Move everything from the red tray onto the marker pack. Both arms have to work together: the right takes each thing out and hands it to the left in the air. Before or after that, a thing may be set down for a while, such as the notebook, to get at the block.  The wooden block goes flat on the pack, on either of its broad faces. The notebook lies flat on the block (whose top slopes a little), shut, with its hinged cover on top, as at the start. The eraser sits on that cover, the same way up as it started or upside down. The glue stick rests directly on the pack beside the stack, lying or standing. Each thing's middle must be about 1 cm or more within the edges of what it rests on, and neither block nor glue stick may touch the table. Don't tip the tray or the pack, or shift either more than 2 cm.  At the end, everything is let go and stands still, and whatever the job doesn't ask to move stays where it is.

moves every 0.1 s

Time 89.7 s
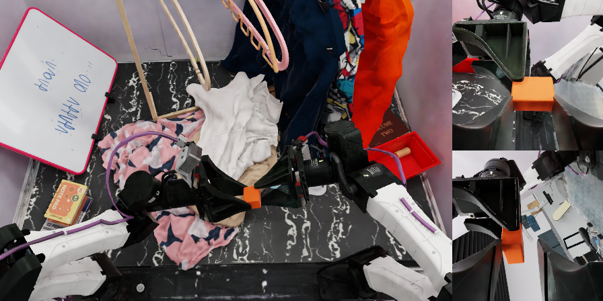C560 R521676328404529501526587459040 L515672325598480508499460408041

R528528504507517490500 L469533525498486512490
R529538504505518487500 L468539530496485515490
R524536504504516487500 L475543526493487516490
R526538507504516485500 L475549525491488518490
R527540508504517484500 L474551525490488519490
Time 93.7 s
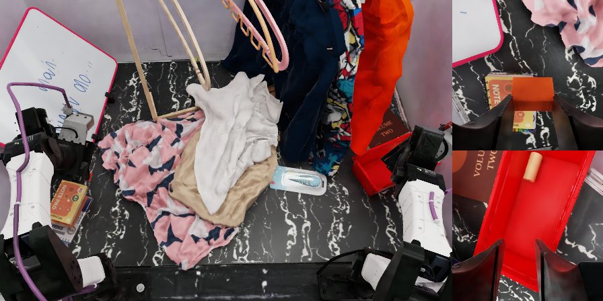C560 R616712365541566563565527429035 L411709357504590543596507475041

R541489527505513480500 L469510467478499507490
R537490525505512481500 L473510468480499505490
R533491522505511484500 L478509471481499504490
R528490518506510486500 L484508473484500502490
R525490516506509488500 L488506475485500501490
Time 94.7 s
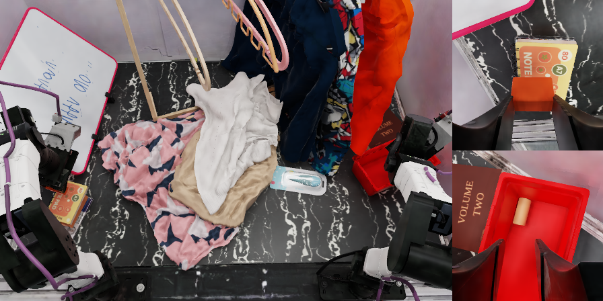C560 R626717376558557558561516423035 L397712350492597525595514474041

R513496506503505494500 L504503484493499496490
R512495505503505494500 L504503484493499496490
R511493503503504495500 L505503486494499496490
R510491502504504495500 L505502489495499497490
R509490501504504495500 L504501493497500498490
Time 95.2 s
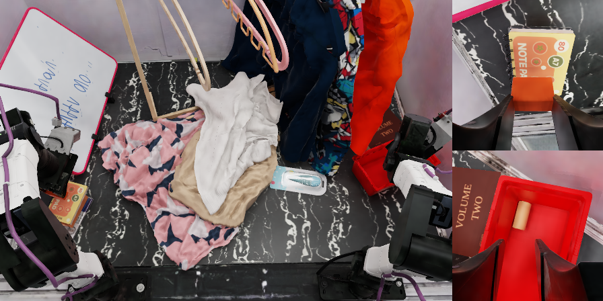C560 R627718377559556558561516422035 L398713347495598519596511474041

R509491501503504495500 L503500497
R509491500503504495500
R508493499502503496500
R505495499501502497500
R503497499
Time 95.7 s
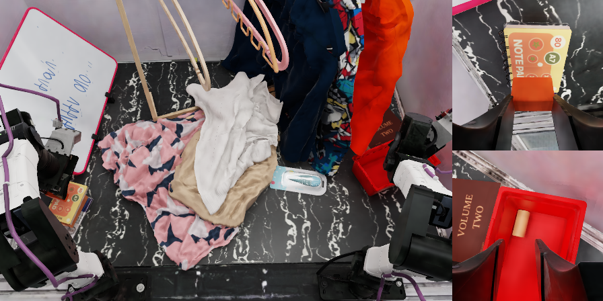C560 R629716377563552557559515421035 L398713346495598518596509474041

R502499498
hold
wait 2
R500505501 L500504500498500500490
R501510503 L500509499496500499490
R502518506499500501500 L500514499494500498490
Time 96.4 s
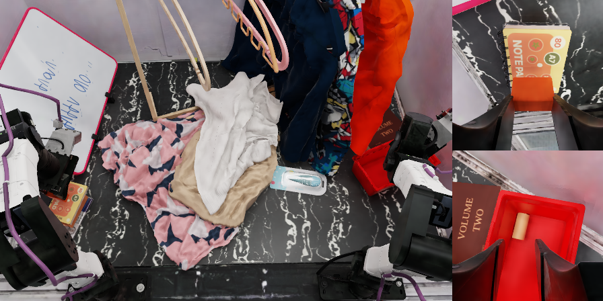C560 R630715378564551558559515421035 L399714346496599516596508474041

R503527507497501501500 L499518498492499498490
R504534508496501502500 L499517497492499498490
R505533509497501501500 L499516497493499499490
R506527510 L499512498494499499490
R506522511 L499509499496499500490
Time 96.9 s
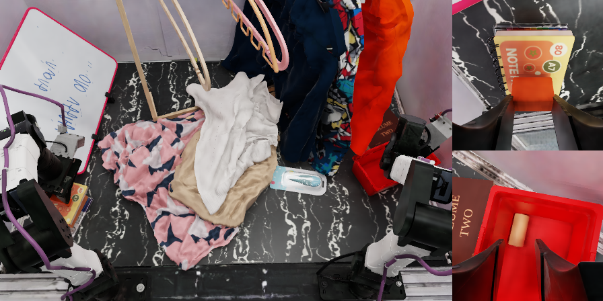C560 R631726381564554555559513420035 L398719345500600508596502473041

R505514508 L500506499497499500490
R504512507 L500503499
R503511506
R503511505
R502513502
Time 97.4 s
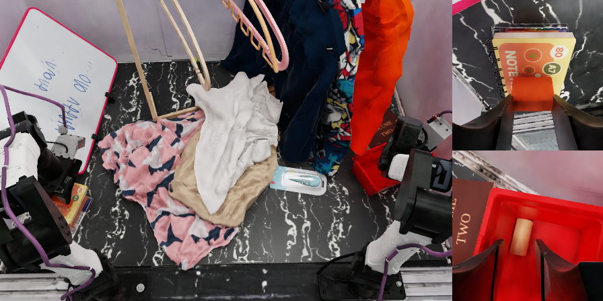C560 R632729384564553556559514420035 L398720345500600507596502473041

R502513501
R501513500499501501500
R500515499
R500516497497501502500
R500514498497501501500
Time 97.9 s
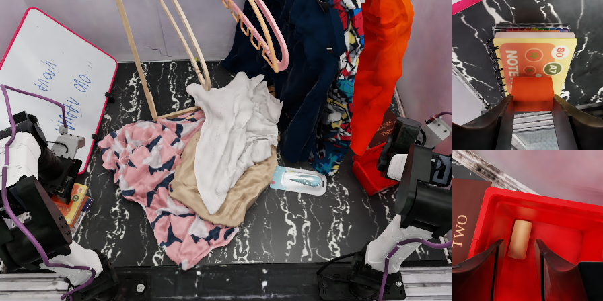C560 R633732384564553556559513420035 L398720345499600506597502474041

R500511498
R500509498
R500507498
R500506498
R500506498
R499506498
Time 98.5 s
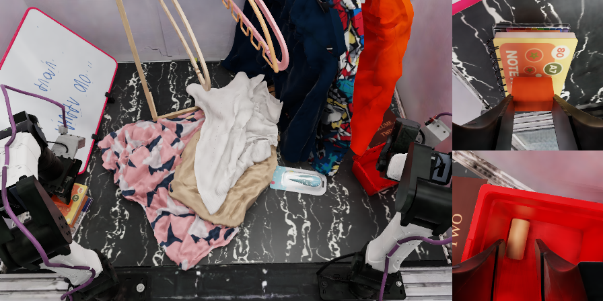C560 R633733384564554555558512420035 L398720345499600506597502474041

R499505499
R499503499
hold
hold
hold
hold
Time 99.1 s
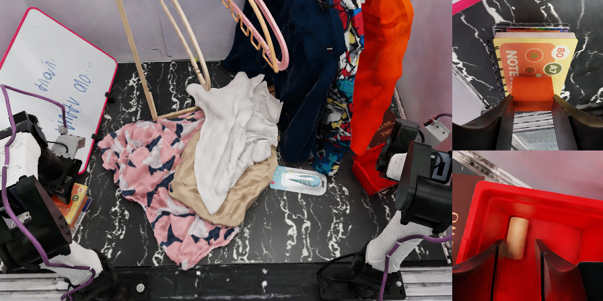C560 R633734384564554554558512419035 L398720345499600506597502474041

R500500500500500501475 L500501499499500500528
R500500500500500501475 L500501499499500500528
R500500500500500501482 L500501499499500500523
R499500500500500501490
R499500500500500501490
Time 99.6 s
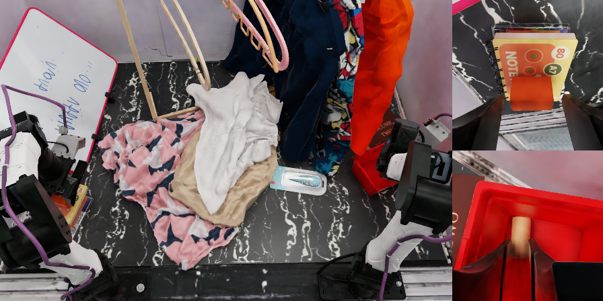C560 R633734384564554554558512419021 L398721345499600506597502474067

R499500500500499501490
hold
R498492497502499500490 L501492500503500501500
R496484495504499499490 L502484500507500502500
R494473491505499498490 L510474501510499501500
R493463488507499498490 L518464501513498500500
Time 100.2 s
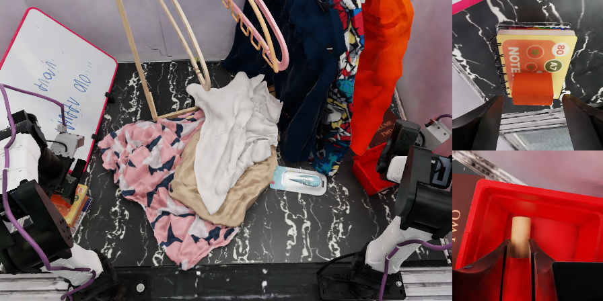C560 R632731382565553555558513420021 L399717346497599510596506474067

R493454487506499498490 L535461500513496494500
R492454484505499499490 L547461500511494488500
R490462482 L553467499508494484500
R489470482499498500490 L554470500506493482500
R489477483497497501490 L554473500505493481500
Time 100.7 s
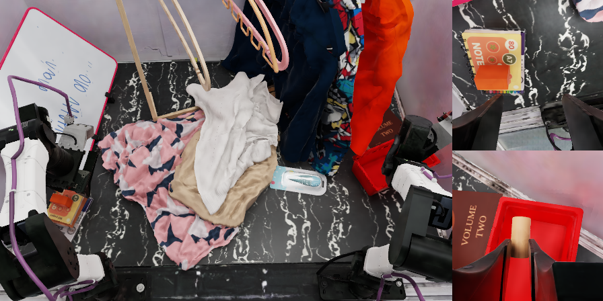C560 R630713378566546559558518421021 L414708345507598518598497478067

R492485488497497501490 L541478500504494484500
R491482489498495500490 L541478500504494484478
R490476491499494499490 L543477500504495483479
R488469490500492497490 L550475500504495481484
R490472494501493497490 L541476501505496484500
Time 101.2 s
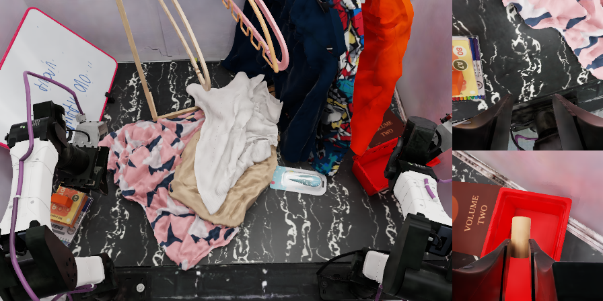C560 R627707372564547561560518422021 L429704344522596518597481482046

R487471493501491496490 L542476501504496483500
R484473492500489496490 L543475500504496483500
R479469489500487495490 L550474500504497480500
R482473492501489495490 L540476501504497484500
R479474492501488495490 L541475500504497483500
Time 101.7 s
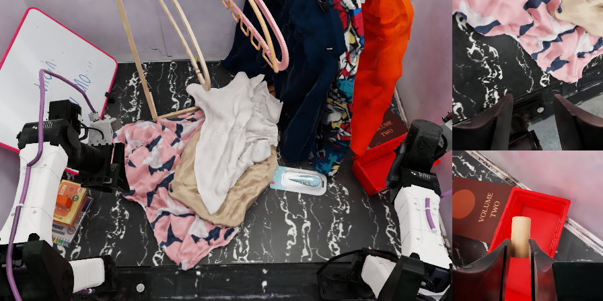C560 R623698368560542568567518428021 L443700343537591519593466485046

R476476492500487495490 L543475499503498481500
R472474489501485495490 L549473499504499479500
R467469487503484494490 L552471498504500477500
R465469485504483494490 L553471498503500476500
R464472486504483495490 L551474497502500477500
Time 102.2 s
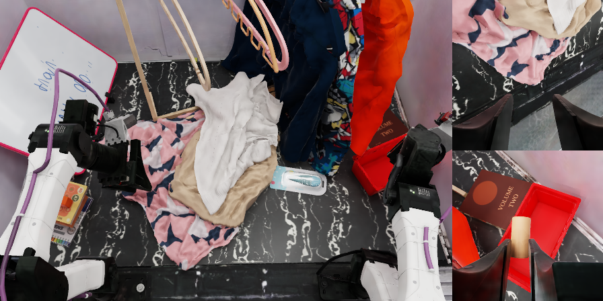C560 R612688363551536578578518440021 L458694341553582519584449485046

R462475485504482495490 L551477495500501477500
R461476484505482495490 L550479493498502477500
R463478485505483496490 L546480494498502478500
R461479485507481496490 L546482492497503479500
R460481486508480497490 L548484490496504479500
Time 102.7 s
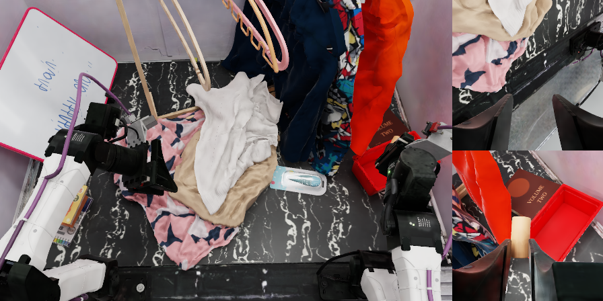C560 R599679357535525590589522459021 L474690337569572512573433486046

R467485490506483497490 L539485492497504482500
R463490493507482498490 L535488493496504484500
R460494495508480498490 L532490495496503486500
R467496496507484498490 L525492496498503488500
R466497498508483499490 L518493497499503491500
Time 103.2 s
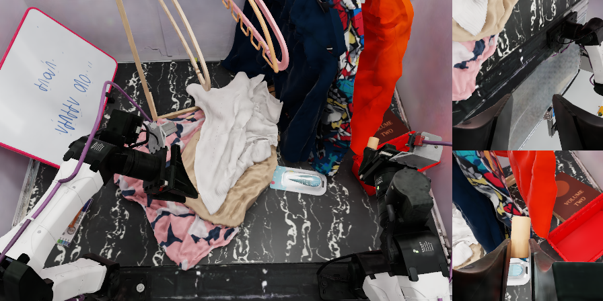C560 R584675353513515598596525484020 L485690333577564504564424489046

R464495502510483499490 L509491502501501492500
R470495503509486499490 L506491503502501494500
R464493503511484500490 L505492502501501494500
R464489504513485500490 L504493501501502495500
R470490504512487500490 L503494501501502496500
